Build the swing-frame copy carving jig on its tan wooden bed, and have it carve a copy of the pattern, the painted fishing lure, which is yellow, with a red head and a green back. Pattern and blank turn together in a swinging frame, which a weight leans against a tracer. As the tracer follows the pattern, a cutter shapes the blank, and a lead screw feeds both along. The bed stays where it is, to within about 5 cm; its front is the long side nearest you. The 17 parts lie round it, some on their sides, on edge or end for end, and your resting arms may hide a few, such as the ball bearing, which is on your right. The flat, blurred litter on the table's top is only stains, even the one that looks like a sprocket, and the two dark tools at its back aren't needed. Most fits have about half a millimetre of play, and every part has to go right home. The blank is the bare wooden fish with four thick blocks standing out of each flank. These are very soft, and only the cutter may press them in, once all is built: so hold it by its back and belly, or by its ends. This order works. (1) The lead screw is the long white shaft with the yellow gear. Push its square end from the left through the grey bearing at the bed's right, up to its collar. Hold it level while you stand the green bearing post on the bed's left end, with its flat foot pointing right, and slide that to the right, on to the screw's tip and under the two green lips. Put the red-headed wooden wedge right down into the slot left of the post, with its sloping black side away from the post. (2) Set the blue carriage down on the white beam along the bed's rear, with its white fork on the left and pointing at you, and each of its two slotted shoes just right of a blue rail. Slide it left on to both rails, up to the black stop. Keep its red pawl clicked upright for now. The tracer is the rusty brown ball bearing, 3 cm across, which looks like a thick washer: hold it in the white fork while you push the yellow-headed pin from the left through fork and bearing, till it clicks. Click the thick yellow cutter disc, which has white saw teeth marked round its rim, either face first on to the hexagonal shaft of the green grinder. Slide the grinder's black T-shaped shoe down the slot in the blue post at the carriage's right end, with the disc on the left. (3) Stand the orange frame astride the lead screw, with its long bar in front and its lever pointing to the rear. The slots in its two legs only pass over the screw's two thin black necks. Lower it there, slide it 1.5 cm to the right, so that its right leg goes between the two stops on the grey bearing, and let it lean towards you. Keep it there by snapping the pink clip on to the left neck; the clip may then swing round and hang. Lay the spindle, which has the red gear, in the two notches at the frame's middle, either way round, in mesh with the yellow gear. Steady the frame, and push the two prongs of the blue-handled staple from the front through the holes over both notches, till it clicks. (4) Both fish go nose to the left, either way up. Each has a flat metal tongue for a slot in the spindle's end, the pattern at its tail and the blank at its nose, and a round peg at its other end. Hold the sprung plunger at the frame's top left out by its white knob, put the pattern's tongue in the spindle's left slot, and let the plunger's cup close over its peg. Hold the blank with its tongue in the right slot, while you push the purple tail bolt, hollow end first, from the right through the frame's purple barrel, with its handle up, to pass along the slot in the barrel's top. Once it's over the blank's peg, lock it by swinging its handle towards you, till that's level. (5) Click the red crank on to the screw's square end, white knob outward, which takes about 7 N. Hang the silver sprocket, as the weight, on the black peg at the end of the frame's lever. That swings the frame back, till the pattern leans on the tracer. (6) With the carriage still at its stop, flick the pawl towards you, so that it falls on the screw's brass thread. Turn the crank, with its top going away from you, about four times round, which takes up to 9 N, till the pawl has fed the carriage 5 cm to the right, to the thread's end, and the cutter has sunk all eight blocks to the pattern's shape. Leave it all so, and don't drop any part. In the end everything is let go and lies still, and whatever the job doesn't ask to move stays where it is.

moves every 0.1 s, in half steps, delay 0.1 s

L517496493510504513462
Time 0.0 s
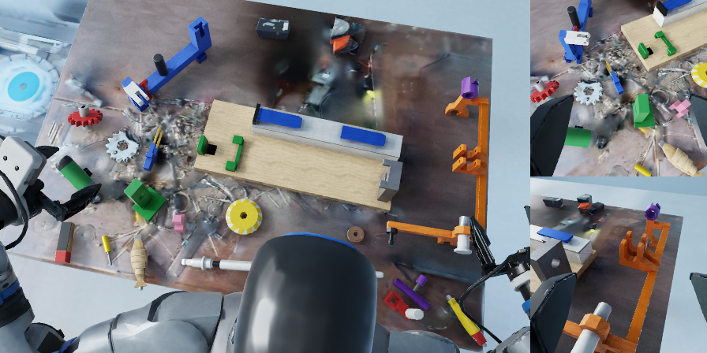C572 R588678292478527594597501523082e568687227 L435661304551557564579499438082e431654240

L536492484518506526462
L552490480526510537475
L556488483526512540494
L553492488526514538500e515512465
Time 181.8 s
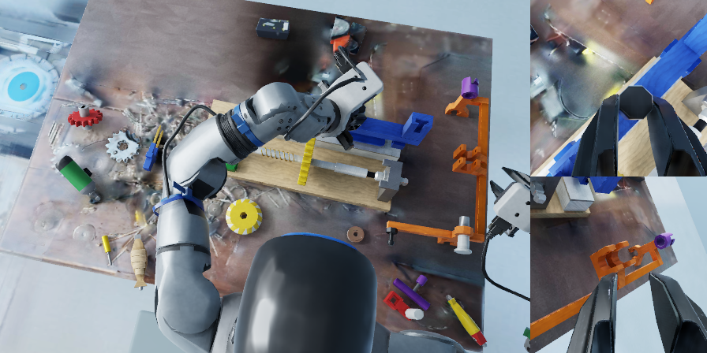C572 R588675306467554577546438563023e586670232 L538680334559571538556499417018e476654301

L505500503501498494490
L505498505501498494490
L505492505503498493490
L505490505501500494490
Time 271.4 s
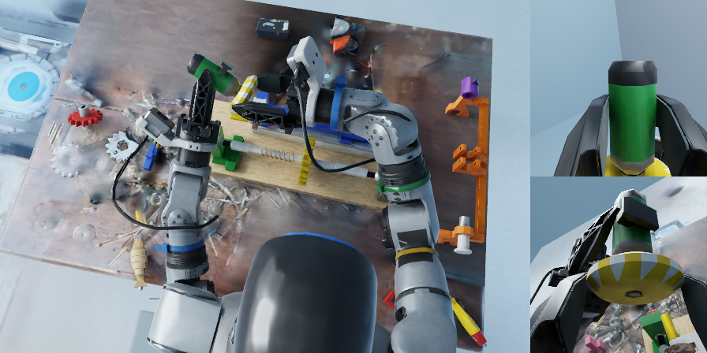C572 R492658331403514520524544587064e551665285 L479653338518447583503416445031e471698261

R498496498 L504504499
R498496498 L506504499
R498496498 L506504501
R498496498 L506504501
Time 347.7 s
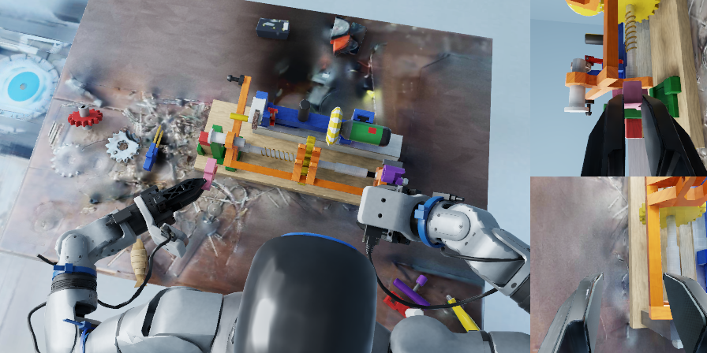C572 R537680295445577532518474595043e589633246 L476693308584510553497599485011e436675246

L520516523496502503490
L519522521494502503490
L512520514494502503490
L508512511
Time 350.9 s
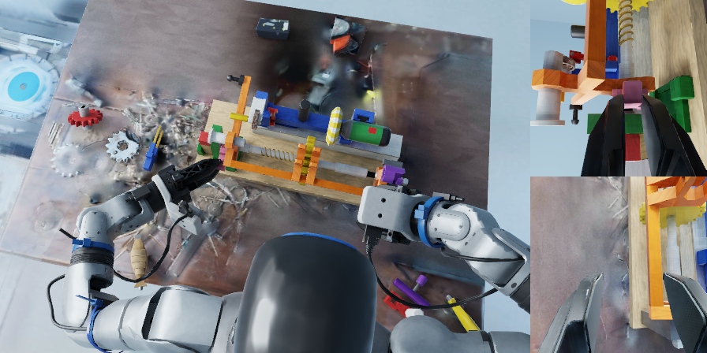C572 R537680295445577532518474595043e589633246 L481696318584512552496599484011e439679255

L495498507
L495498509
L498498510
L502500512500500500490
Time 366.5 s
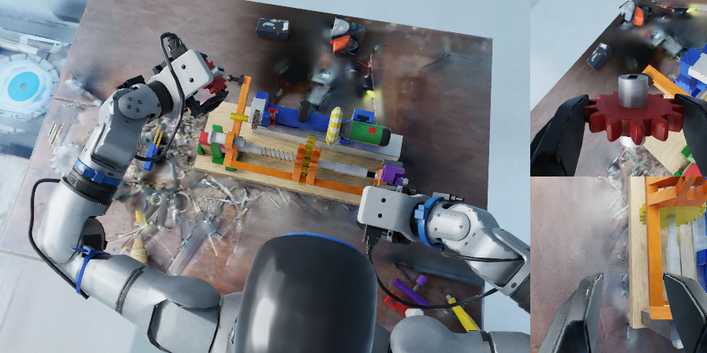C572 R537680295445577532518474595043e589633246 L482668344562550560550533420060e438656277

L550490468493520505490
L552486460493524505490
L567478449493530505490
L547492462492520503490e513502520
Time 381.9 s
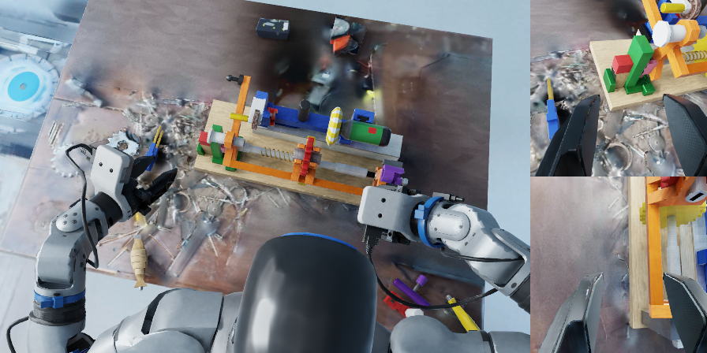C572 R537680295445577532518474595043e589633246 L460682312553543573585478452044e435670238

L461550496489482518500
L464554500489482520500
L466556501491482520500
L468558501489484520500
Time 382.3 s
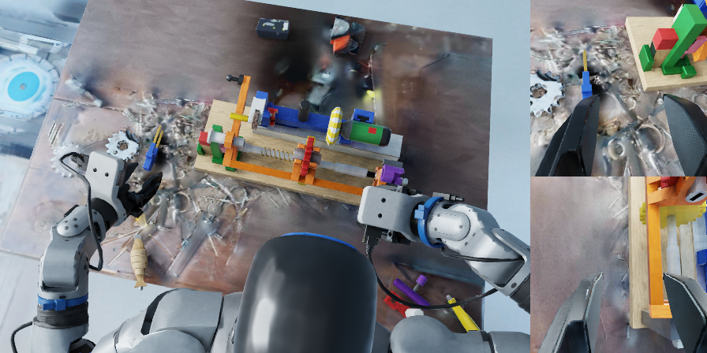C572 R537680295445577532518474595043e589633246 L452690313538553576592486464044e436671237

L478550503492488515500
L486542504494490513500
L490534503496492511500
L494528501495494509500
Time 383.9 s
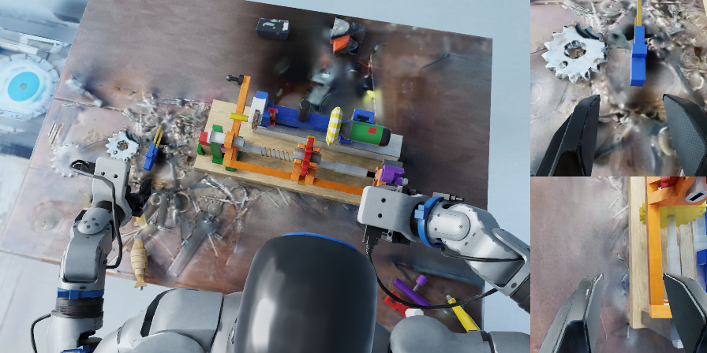C572 R537680295445577532518474595043e589633246 L444705315515562577598500481044e438675238

L510498497
L510498497
L510498497
L508498497
L508498497
L508498497
L508498497
L508498497
L508498499
L506498499
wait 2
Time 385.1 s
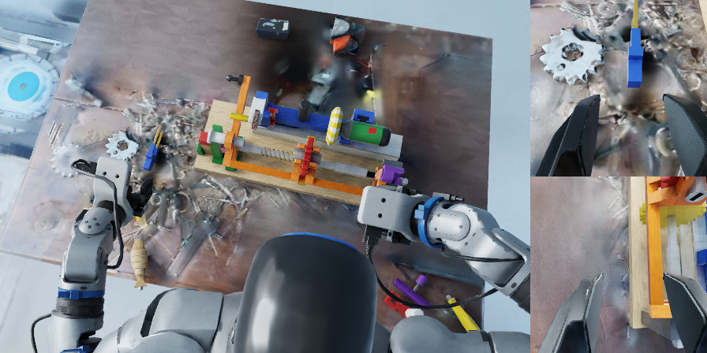C572 R537680295445577532518474595043e589633246 L444704315516562577598501480044e438676238

R500500500500500500483 L509516519500504500500
R500500500500500500483 L516530536502508502500
R500500500500500500490 L511532531500506502500
R497504505 L508534523
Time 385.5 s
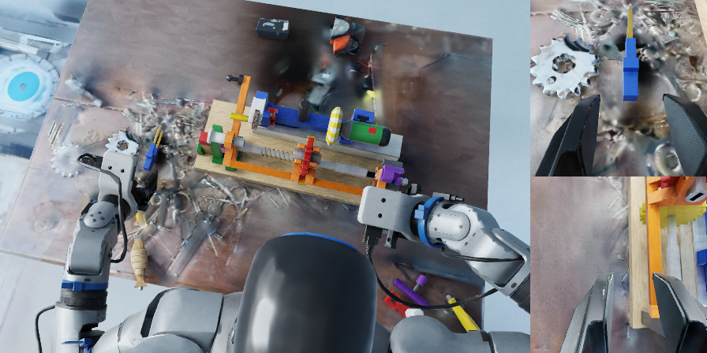C572 R537680295445577532518474595027e589633246 L446706319518561577597501477044e438677241

R495510509 L506530523
R495508509 L505522519
R500510512498500498500 L499514508500500502460
R498512514 L500506502500500502460
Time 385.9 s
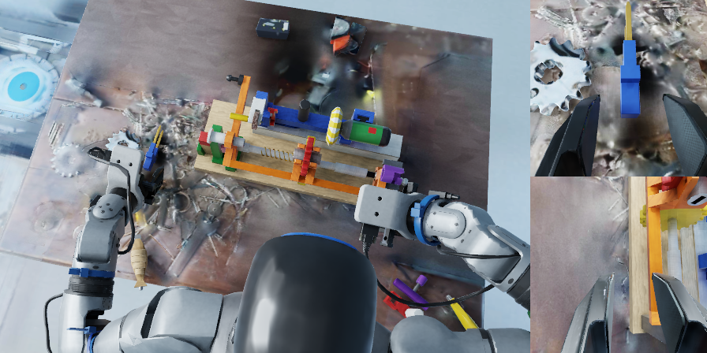C572 R536681296444577531518475595027e589635249 L448711322519561577597500476037e439679245

R495514517 L500502502500500500469
R496512517 L500502500500500500489
R496512517 L500502500500500500489
R498510514500502498500 L500502500500500500489
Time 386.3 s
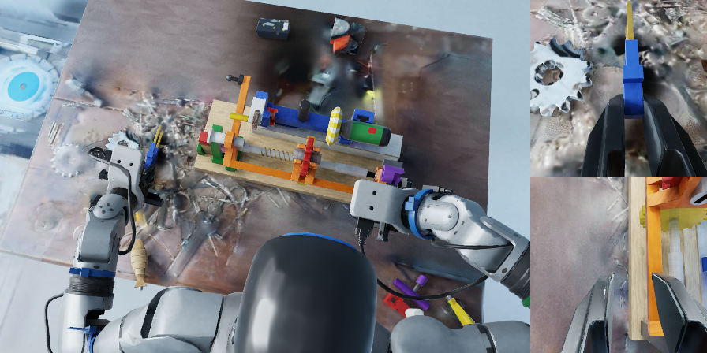C572 R535683298444577530517476596027e589637252 L447711323518561577597501476012e439679245

R498508512
R498506512
R496506513500500500500
R496506513
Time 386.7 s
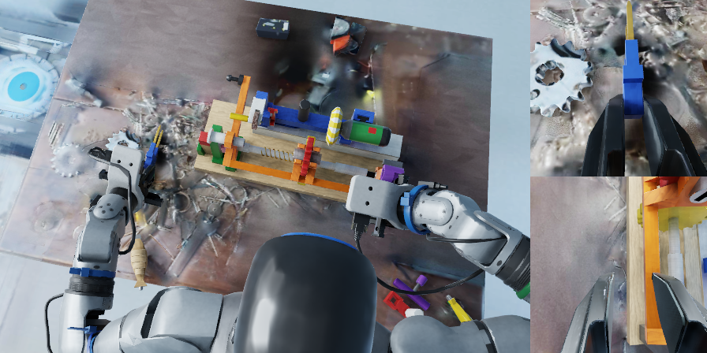C572 R534685299444578529518477596027e589638255 L447711323518561577597501476011e439679245

R500504510
R499502506
R501500504
hold
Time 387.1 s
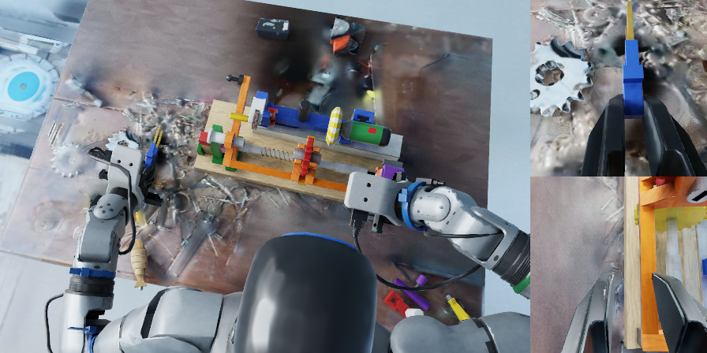C572 R534685301444578529518477596027e589639256 L447711323518561577597502476011e439679245

hold
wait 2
R501498506 L501472496500502498490
R502498510504500499500 L505444491501502496490
R502498512 L518440473512510484490
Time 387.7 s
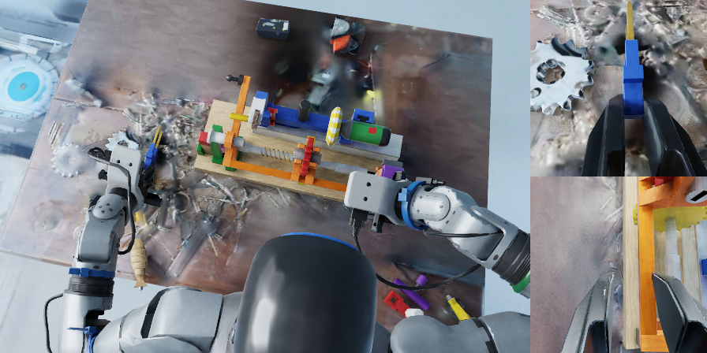C572 R534686301444578529518477596027e589639256 L447710322518562576597501476011e439678244

R500496510506500499500 L532450461522518474490
R498496510 L542464447527522465490
R498496510506500499500 L548462446529524465490
R498498510 L552458445525522466490
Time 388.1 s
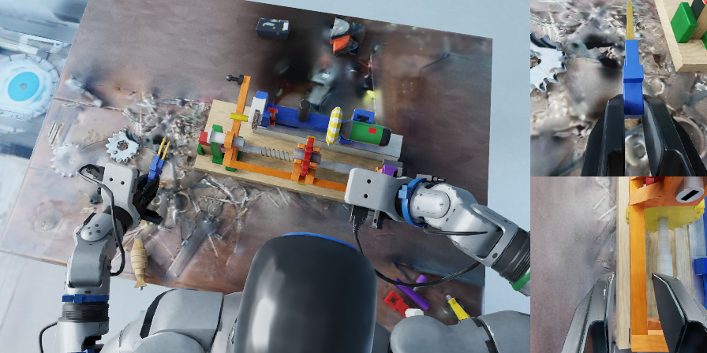C572 R534685303445577531518475595027e589639257 L452705313534551579594486468011e441677235

R499502508 L554460443519522467490
R497502505 L543466461514516476490
R496502503 L545466461510516470490
R496504503 L548464454505518465490
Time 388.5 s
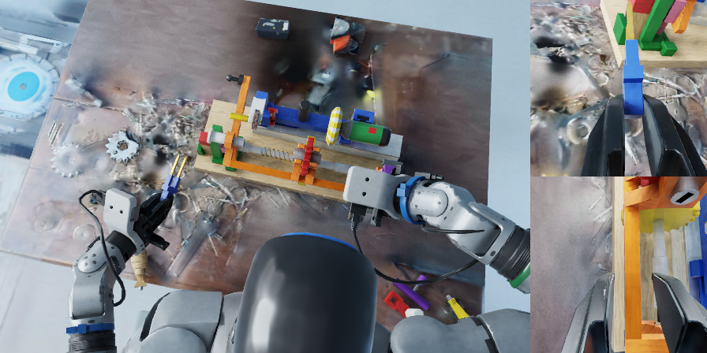C572 R534686304445577532518473595027e588640258 L460700304550537578586473458011e446677225

R494504503 L553464449498518458490
R494506503 L554462455495518456490
R494508503 L553466462491516455490
R493510505 L551470464489514455490
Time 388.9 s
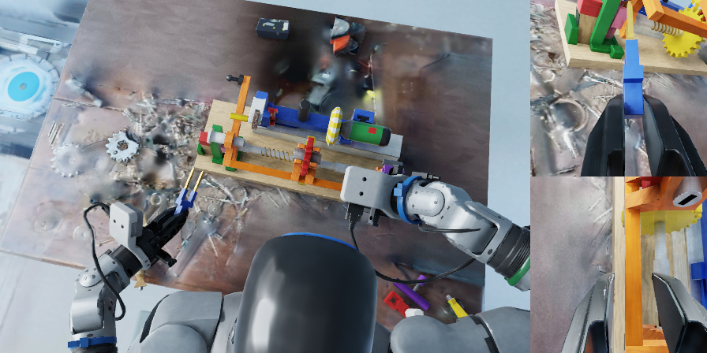C572 R533686304445577532518473595027e588640259 L468696297564525572573453451011e448675221

R493512505 L554474467487514453490
R493512505 L556476471487514453490
R495512505 L559478475485514452490
R493510505 L559478477483512452490
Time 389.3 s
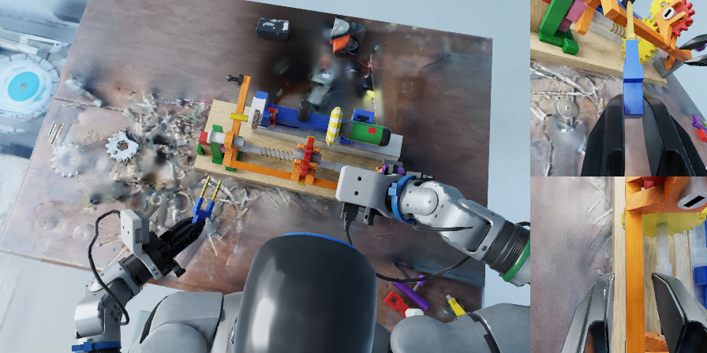C572 R532688305445577532518473595027e588642261 L476692292574513566556433451011e449675220

R493510505 L564478482483510452490
R493510505 L568478483483510452490
R497508505 L575478488481508452490
R498504502 L580478492481508452490
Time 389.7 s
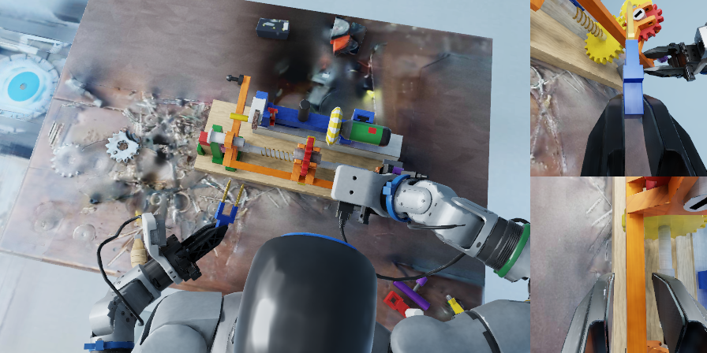C572 R531690306445577532518473595027e587643262 L486690290579499562534417456011e452677220

R500500500500500500474 L584476495481504454490
R498500500500500500474 L580478496481504458490
R498500500500500500487 L568480494485504466490
R498500500500500500490 L556482495490504473490
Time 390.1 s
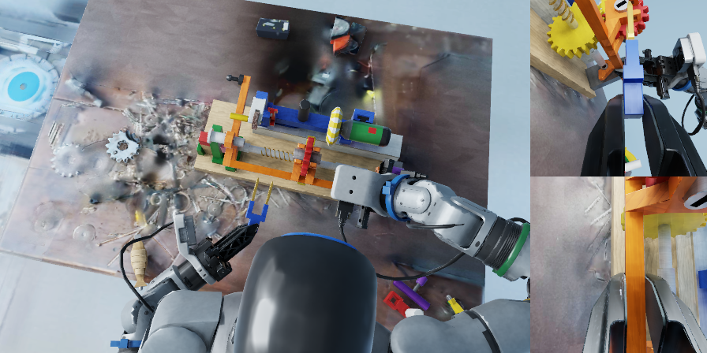C572 R531690306445577533518473595012e587643263 L498688290578488562513407465011e458682220

R498500498500500500490 L548484497492502477490
R498500498500500500490 L542484498493500481490
L536486497494500485490
L532486497496500486490
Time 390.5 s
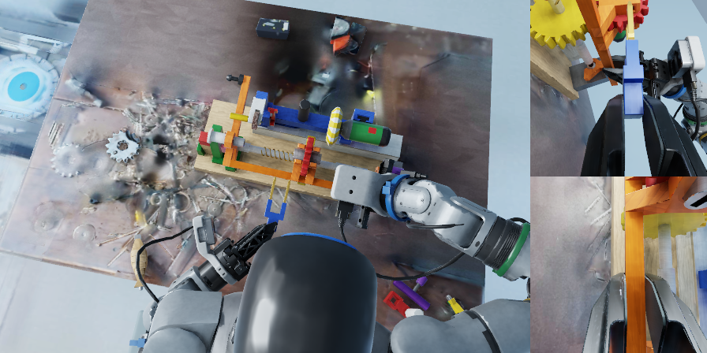C572 R531690306445577533518473595012e587643263 L505687290576483563503404471011e463685220

L526486496498502488490
L522486497498502490490
L520486497498502490490
L520486499498500490490
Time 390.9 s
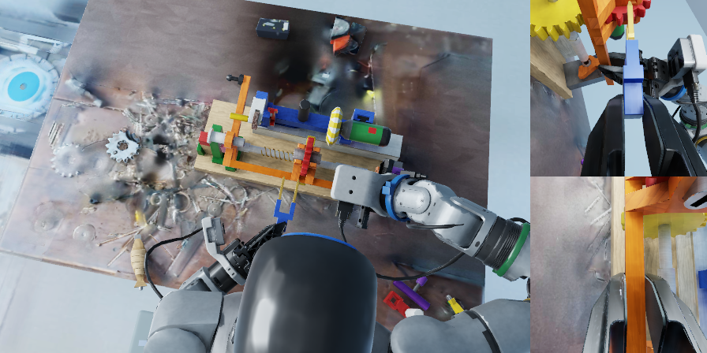C572 R531690306445577533518473595012e587643263 L508687290575482563500404473011e465686220

L520486497500500490490
L518486497500500490490
L514486496501502492490
L510488497501502492490
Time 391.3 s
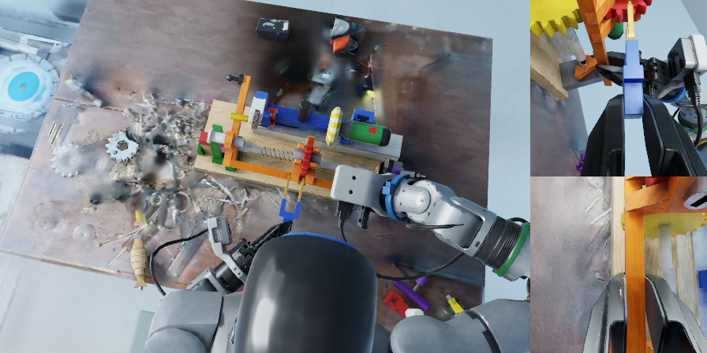C572 R531690306445577533518473595012e587643263 L510686291574481564498404474011e467686220

L508488497501502494490
L508488497499502494490
L507488495
L505486495501502494490
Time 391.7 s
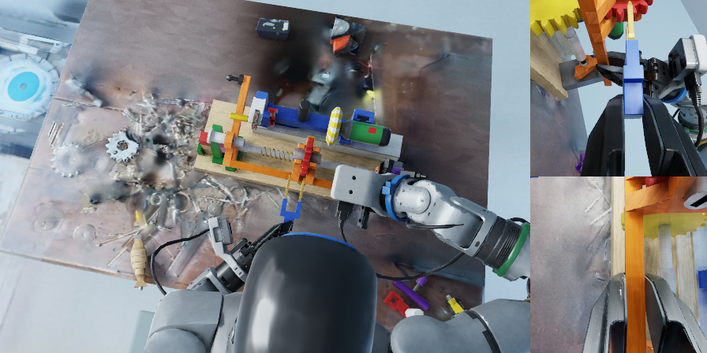C572 R531690306445577533518473595012e587643263 L510687291574481564498403474011e467686220

L505484495503502493490
L507484495503502491490
L507484495501502492490
L506486497501502494490
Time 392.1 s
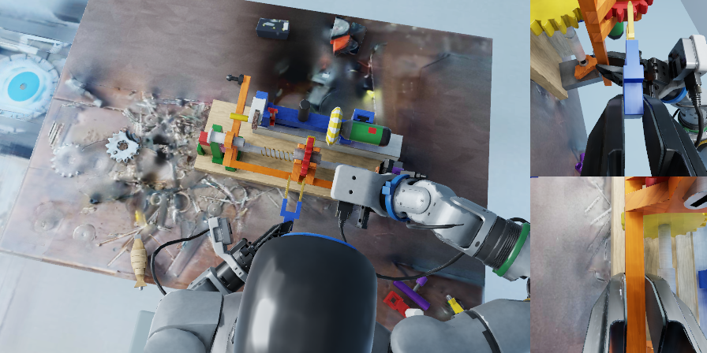C572 R531690306445577533518473595012e587643263 L510687291574481564497403474012e467686220

L506488497501502494490
L505486495501502494490
L507486495501502494490
L507486495501502494490
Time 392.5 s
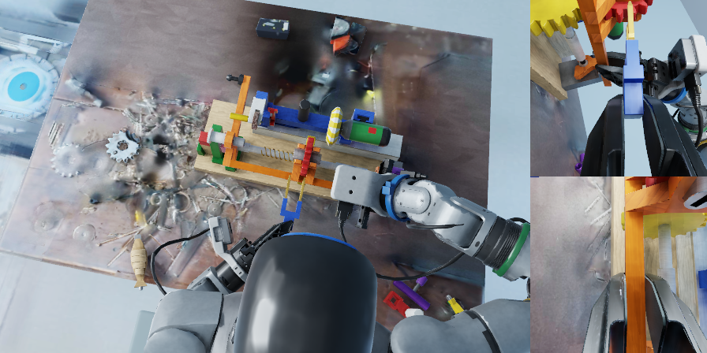C572 R531690306445577533518473595012e587643263 L510687291574481564497403474012e467686220

L505486495501502494490
L505486495501500494490
L505486495501500494490
L505486495501502494490
L507486495501502494490
L507486495501502494490
L507486495501502494490
L507486495501502494490
L507486495501502494490
L507486495503502493490
L507486495503502493490
L507486495501502494490
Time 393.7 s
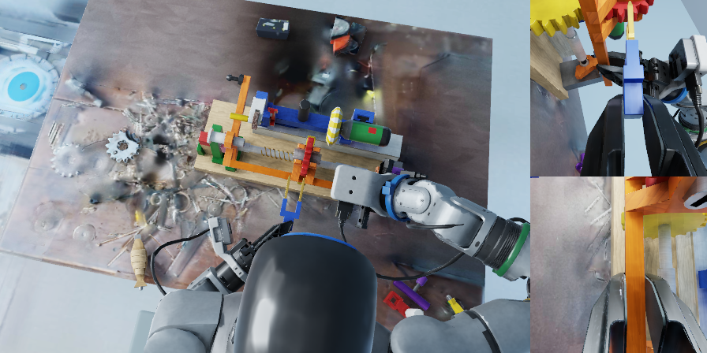C572 R531690306445577533518473595012e587643263 L510687291574481564498403474012e467686220

L506486497501502494490
L506486497501502494490
L506484497501502492490
L505486495501502494490
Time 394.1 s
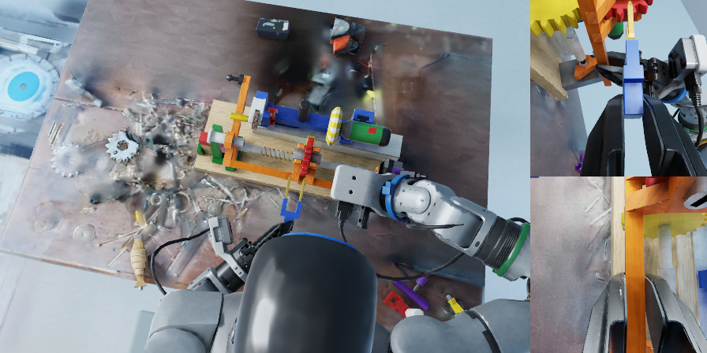C572 R531690306445577533518473595012e587643263 L510687291574481564498403474012e467686221

L507486495501502494490
R499504496496498501490 L512488496501504494490
R500508490494498499490 L514488498501506494490
R498510490494498499490 L514488498501506492490
R500512488492498499490 L512490496499504492490
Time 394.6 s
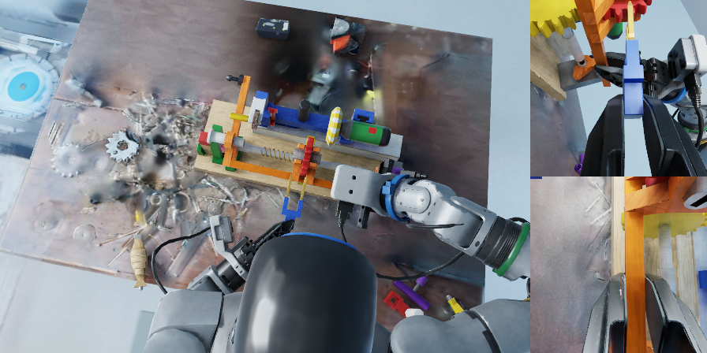C572 R531690306445577532518473595012e587643263 L511686291575481563497404474012e467687221

R502516486490500500490 L507490495499502492490
R502518484490500500490 L507488495499502494490
R503522481488500498490 L505488495499502494490
R503524479486500498490 L505488495501502494490
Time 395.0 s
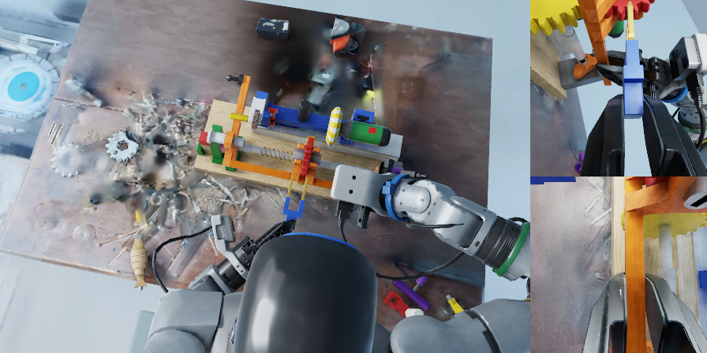C572 R531690306445577532518473595012e587643263 L511687291575481563497403475012e467687222

R503524479486500498490 L505488495501502492490
R503522479488500498490 L505488495501502494490
R503522479488500498490 L505490495501502494490
R503522479488500498490 L505488495501502494490
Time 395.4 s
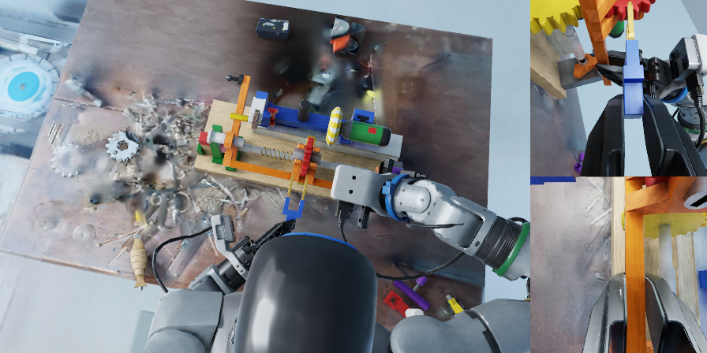C572 R531690306445577532518473595012e587643263 L511687291575481563496403475012e467687222

R503522481488500498490 L505488495501502494490
R503522481488500498490 L505488495501502494490
R503522481488500498490 L505488495501502494490
R503522479488500498490 L505488495501502494490
R503522479488500498490 L505488495
R503522481488500498490 L505488495501502494490
R503522481488500498490 L505490495
R503522481488500498490 L504492497
R503522481488500498490 L502494498
R503522479488500498490 L502496500
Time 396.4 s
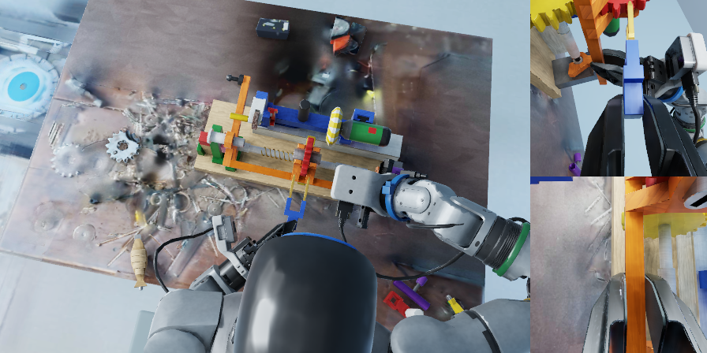C572 R531690306445577532518473595012e587643263 L512686291575479562494403475012e467687222

R503522479488500498490
R503522479488500498490
R503522481488500498490
R503522481488500498490 L501496504
R503522481488500498490 L503494508
R503522481488500498490 L503494510
R503522479488500498490 L504494512
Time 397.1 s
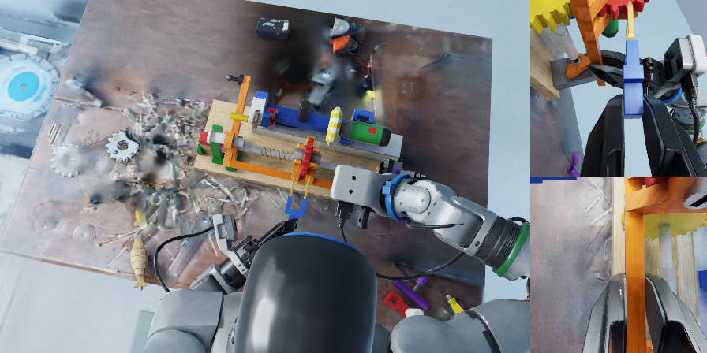C572 R531690306445577532518473595012e587643263 L512685292575479562494404474012e467688222

R503522479488500498490 L504496512
R503522481488500498490 L502496512
R503522481488500498490 L501498506
R503522481488500498490
